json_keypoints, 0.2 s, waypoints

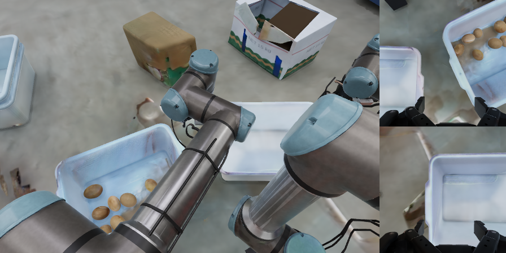R 322 -751 375, -1 -4 -100, 47 88 -4, 87. L 503 -263 374, 3 3 -100, 46 89 4, 88. Camera 105 -24 1092, 48 -25 -84, -46 -89 0
{"right": {"points": [322.5, -745.8, 495.2, 296.5, -798.3, 377.6, 346.8, -704.0, 373.0]}, "left": {"points": [499.5, -266.2, 494.3, 527.9, -215.1, 376.4, 478.7, -310.7, 372.3]}}

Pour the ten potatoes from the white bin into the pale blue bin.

{"done": true}
